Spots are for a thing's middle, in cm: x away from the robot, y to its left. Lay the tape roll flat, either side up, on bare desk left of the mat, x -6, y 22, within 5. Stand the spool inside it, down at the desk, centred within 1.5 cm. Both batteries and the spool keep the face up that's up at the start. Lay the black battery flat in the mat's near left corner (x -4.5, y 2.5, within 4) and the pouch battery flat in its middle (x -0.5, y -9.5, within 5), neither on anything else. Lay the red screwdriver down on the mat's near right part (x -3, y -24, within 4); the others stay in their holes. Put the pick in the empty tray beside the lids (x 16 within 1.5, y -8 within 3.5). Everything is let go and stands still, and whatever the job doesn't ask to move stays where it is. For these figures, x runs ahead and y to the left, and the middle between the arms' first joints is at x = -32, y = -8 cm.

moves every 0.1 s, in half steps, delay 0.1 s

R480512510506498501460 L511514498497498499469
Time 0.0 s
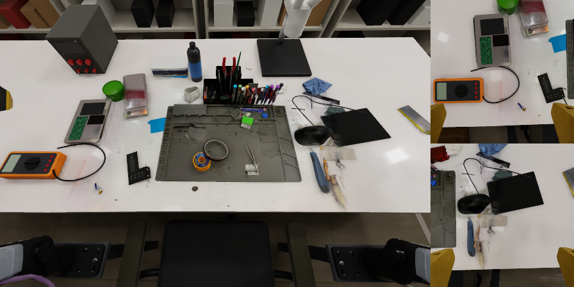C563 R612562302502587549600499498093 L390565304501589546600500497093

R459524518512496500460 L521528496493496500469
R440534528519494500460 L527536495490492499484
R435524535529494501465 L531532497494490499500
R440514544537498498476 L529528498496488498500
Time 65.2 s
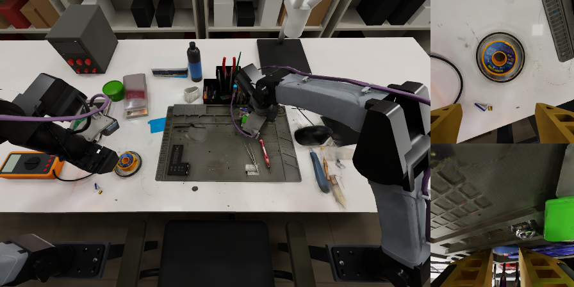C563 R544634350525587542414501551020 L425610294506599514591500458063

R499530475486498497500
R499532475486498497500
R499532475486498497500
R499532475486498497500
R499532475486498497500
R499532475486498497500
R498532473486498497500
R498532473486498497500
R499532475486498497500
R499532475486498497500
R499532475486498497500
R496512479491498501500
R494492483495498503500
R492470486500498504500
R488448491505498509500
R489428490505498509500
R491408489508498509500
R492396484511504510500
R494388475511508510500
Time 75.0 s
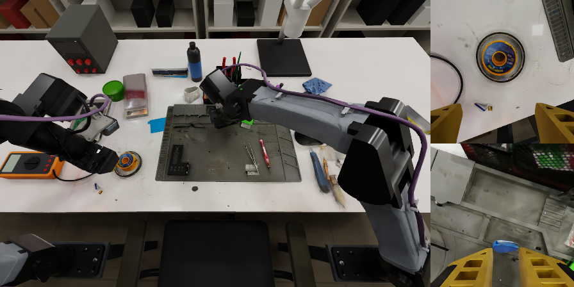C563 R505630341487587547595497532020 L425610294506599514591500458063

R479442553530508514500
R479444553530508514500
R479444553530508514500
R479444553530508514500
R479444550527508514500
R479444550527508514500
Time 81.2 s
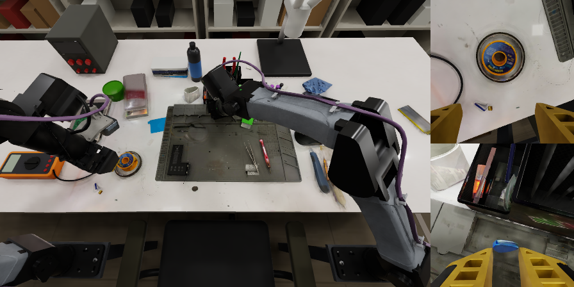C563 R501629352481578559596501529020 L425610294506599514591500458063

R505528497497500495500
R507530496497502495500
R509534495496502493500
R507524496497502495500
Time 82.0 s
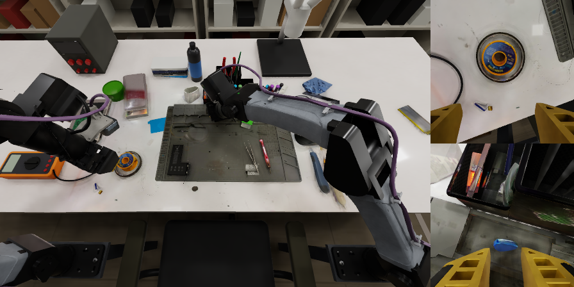C563 R501633353482579559596500529028 L425610294506599514591500458063

R506514494
R506512494
R506512494
R506512494
R506514494
R507492489
R506470482
R508442474
R509416469496498498500
R520394448
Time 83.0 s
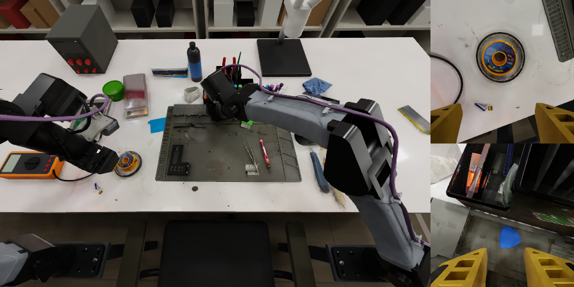C563 R502633352483579559596500528031 L425610294506599514591500458063

R528374431497496499500
R535374420
R539390410498496504500
R542414408497496502500
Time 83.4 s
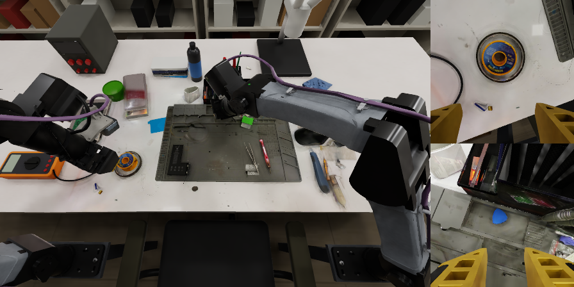C563 R507621345484580557596498529031 L425610294506599514591500458063

R530442427
R547456438496498500539
R562458448497498502539
R580456446495498503520
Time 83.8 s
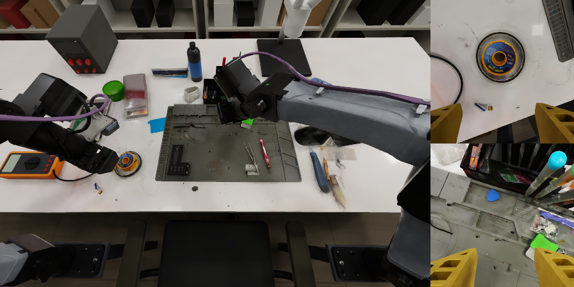C563 R514616336485582555595497531059 L425610294506599514591500458063

R556446465500496507500
R558444483504496510500
R564454486504494510500
R581466478500494507500
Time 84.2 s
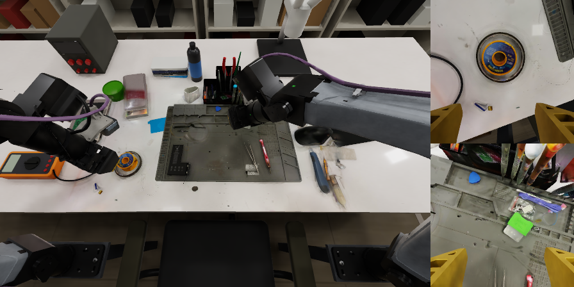C563 R525613332486583553595496530069 L425610294506599514591500458063

R561464484503494508500
R555458487505494511500
R556460484505492511500
R573464481504492510500
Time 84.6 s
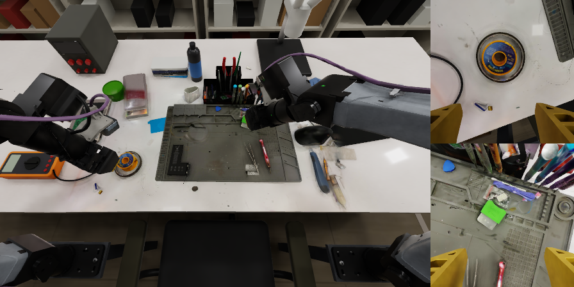C563 R537613330487585552595496530069 L425610294506599514591500458063

R557462486504492510500
R554462485505492509500
R555466482504490510500
R571472477504490510500
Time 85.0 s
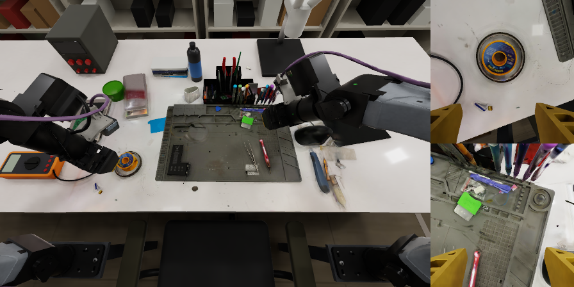C563 R549612330487585551595497530069 L425610294506599514591500458063

R555470482504492510500
R553468484505490509500
R552470482505488509500
R569474479503490508500
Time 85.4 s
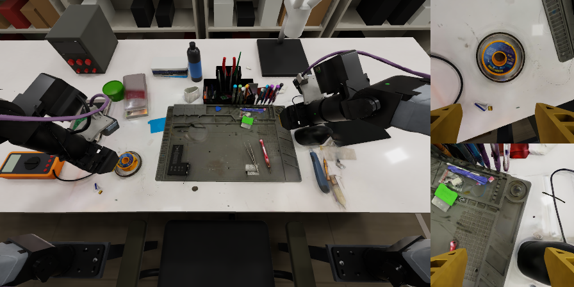C563 R561611329486585551595497530069 L425610294506599514591500458063

R554474481504492507500
R549474481504490507500
R554480476503488508500
R568482477501488509500
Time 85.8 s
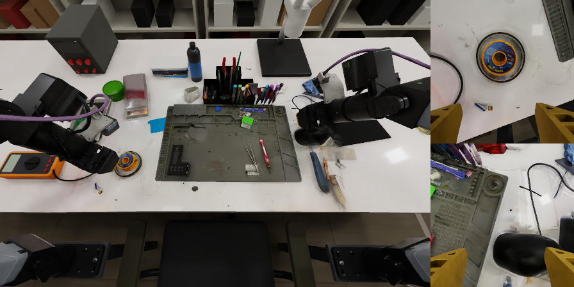C563 R573610329486585551596498530069 L425610294506599514591500458063

R553480479501490506500
R546482476501486506500
R550486474500484507500
R563488473498486508500
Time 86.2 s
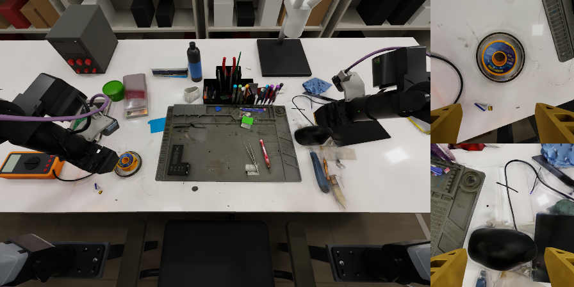C563 R585609330486584552595498530069 L425610294506599514591500458063

R549488472499488506500
R540490473499486506500
R542490476500486507500
R558492480498486508500
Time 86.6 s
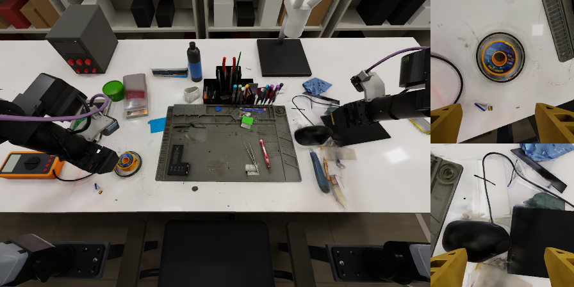C563 R598609330486584552595498530069 L425610294506599514591500458063

R543492483498488508500
R539492490498486508500
R539492499498486508500
R556492503501486509500
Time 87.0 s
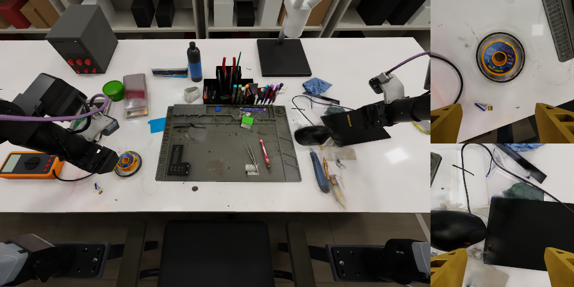C563 R610610329485585551595498531069 L425610294506599514591500458063

R541490498501488509500
R537492498501486509500
R537492503501486509500
R552492508501486509500
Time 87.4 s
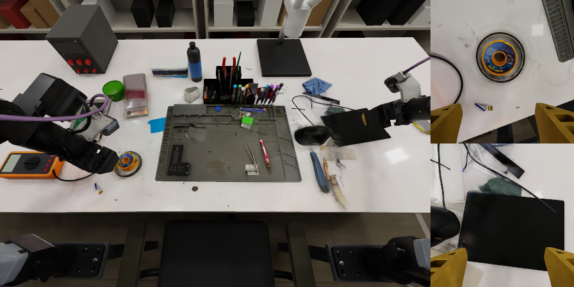C563 R622611331485585551595498532069 L425610294506599514591500458063

R539494502499490510500
R536494501499488510500
R536494501500488512500
R551494506500488512500
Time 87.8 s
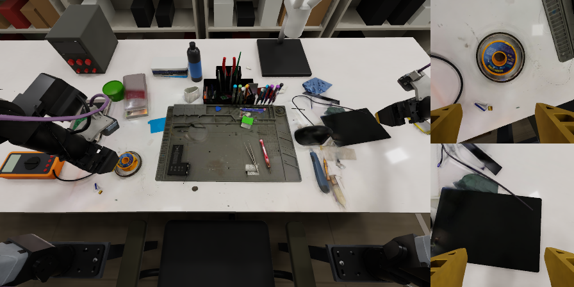C563 R633613333485585550594497533069 L425610294506599514591500458063

R538494500500490512500
R533494501500490512500
R533494503501488513500
R549494507501490513500
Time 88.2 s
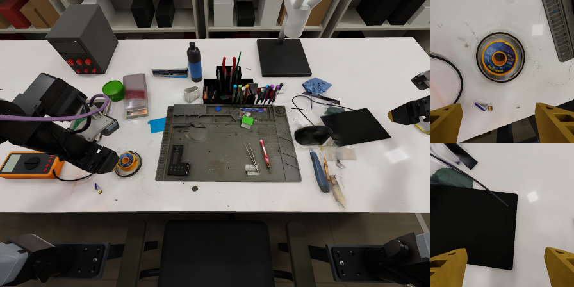C563 R645614336485585550594497534069 L425610294506599514591500458063

R536494501501492513500
R532496499499492514500
R532494502499490514500
R547496508499490514500
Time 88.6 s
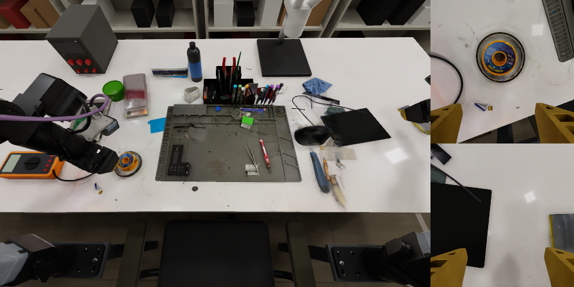C563 R657615338485585550594496534069 L425610294506599514591500458063

R531496500499492514500
R528498497498492515500
R528498499499490517500
R542498507501490516500
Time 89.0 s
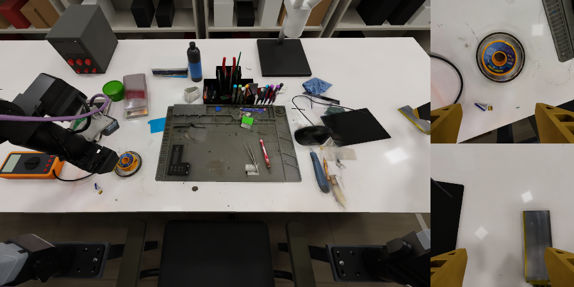C563 R669616341485585550593496535069 L425610294506599514591500458063

R528500499499492517500
R514504492497494518500
R499504491496492521500
R498502497498492520500
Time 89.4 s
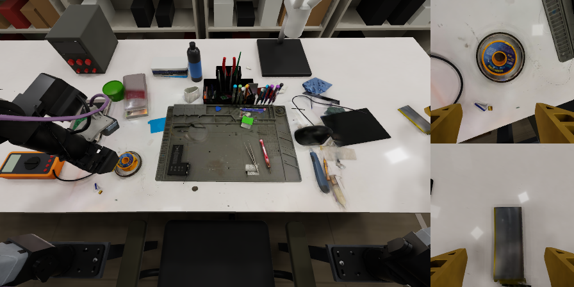C563 R681618343486585551593494536069 L425610294506599514591500458063

R497504495498494520500
R488506488498496520500
R478506488498496520500
R472508489498496520500
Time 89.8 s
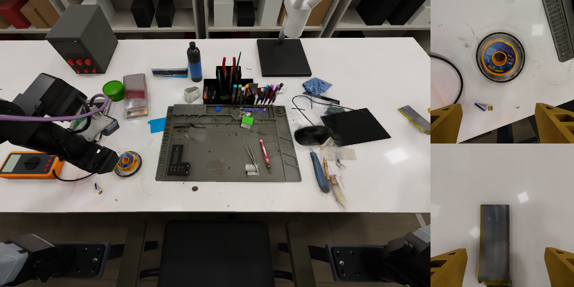C563 R685620344485585550593495537069 L425610294506599514591500458063

R472508493501496516500
R475508494501496516500
R475512494501496516500
R475514494501496516500
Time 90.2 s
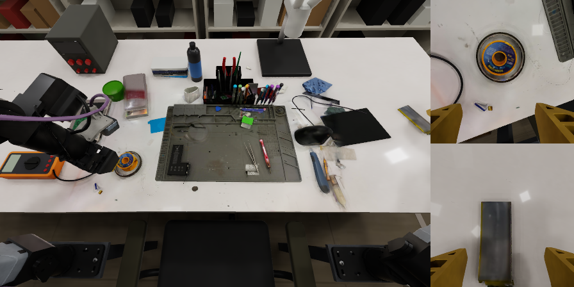C563 R685621343484585550593496538069 L425610294506599514591500458063

R475512494501496516500
R475510494502498518500
R475508494502498518500
R475508494501498516500
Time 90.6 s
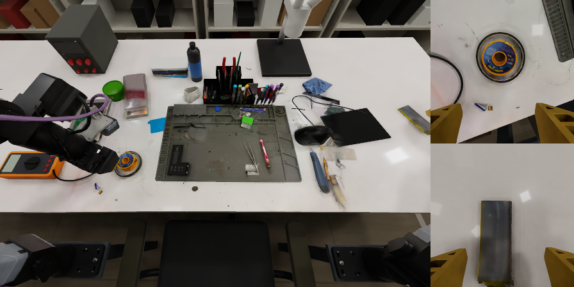C563 R685622343484585549592496538069 L425610294506599514591500458063

R474508495501498516500
R474508495501498516500
R474508495501498516500
R474506495501498516500
R475506497501498516500
R477504498501498513500
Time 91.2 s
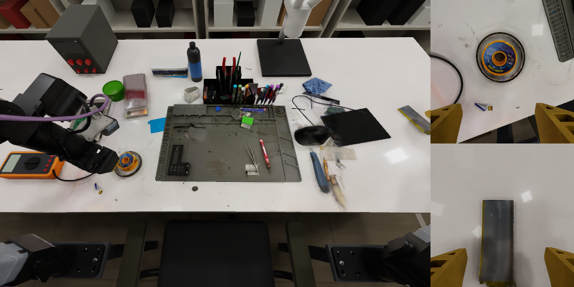C563 R685622343482585549592497538069 L425610294506599514591500458063

R479502496501498513500
R479502496501498513500
R481502495501498513500
R481502495500498512500
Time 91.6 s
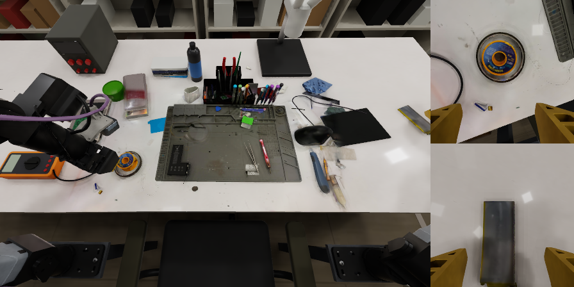C563 R685622343482585550592498538069 L425610294506599514591500458063

R481504495500498512500
R481504495500498512500
R481504495500498512500
R481504495500498512500
R481504495500498512500
R482502494499498510500
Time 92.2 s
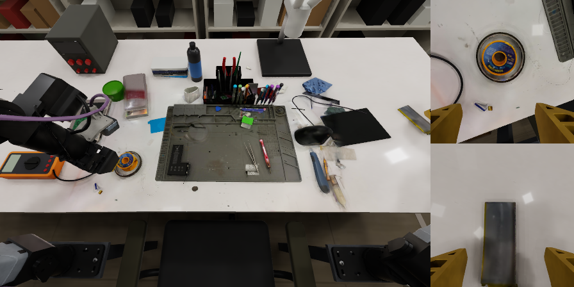C563 R684622343480584550592499539069 L425610294506599514591500458063

R488502496500500507500
R492500495
R494500494
R498494497
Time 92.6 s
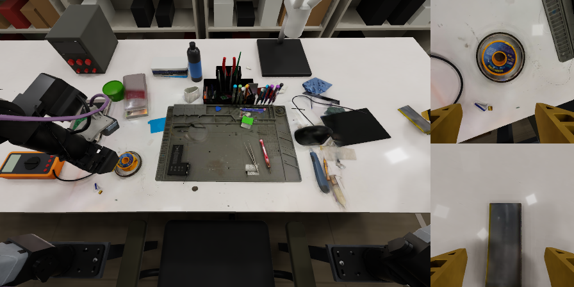C563 R683623343478584550592501539069 L425610294506599514591500458063

R499494498
R499492498
R499492498
R497492499
R497512499
R497530499500504500500
R499528498
R507508507506506494500
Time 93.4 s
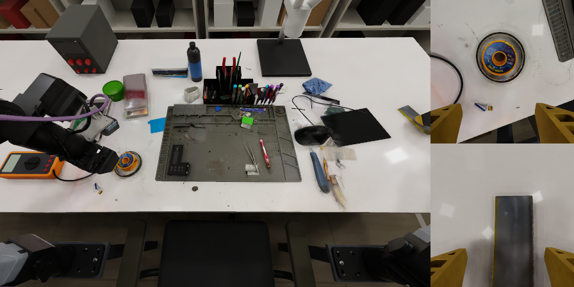C563 R680630341474585547592507539069 L425610294506599514591500458063

R517490516510506489500
R514480515508506490500
R516478514508504490500
R511484510505504492500
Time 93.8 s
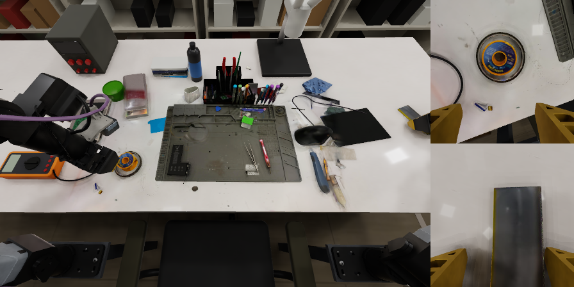C563 R681635341474584548592506538069 L425610294506599514591500458063

R509488506505504492500
R508488505503504493500
R506494501501504494500
R504500500500504496500
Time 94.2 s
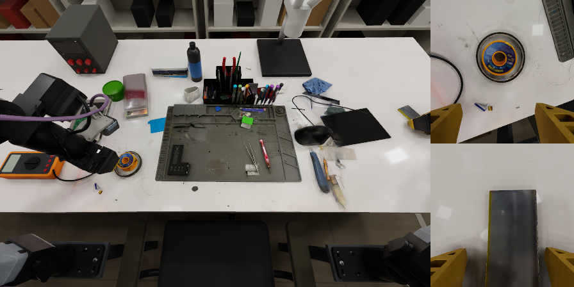C563 R681635342476583550592504538069 L425610294506599514591500458063

R503504498498504497500
R502508496496504498500
R501508494494504499500
R501508494493504497500
